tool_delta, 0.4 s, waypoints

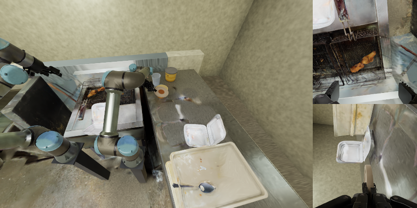R -10 751 849, 75 20 -63, -19 98 9, 6. L -703 464 685, 2 87 50, -100 0 4, 87. Camera 898, 0 74 67, 100 0 0

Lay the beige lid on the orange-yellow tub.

R429498452510479490495
